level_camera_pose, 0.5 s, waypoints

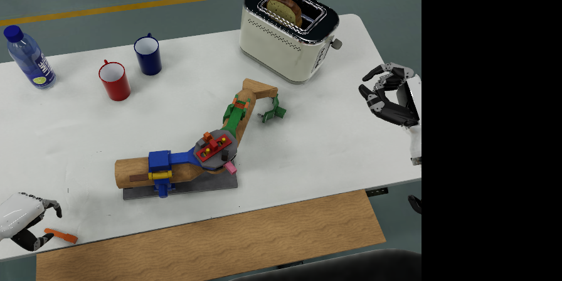R 257 488 369, -87 -45 23, 39 -32 86, 7, tips -58 129 173, -66 164 192, -64 126 142, -82 132 131, -102 138 120. L -348 793 202, 54 84 -6, 27 -11 96, 34, tips 19 120 183, 21 191 193, 28 136 142, 50 141 136, 71 145 129. Camera 867, 0 89 46, 100 0 0
R564622342413455523539468586007t500500500i500500500m500500500r500500500l500500500 L413698300554584494527489596034t500500500i500500500m500500500r500500500l500500500

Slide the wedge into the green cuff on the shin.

R564622342413456523539468586005 L411706298550586491529493596032
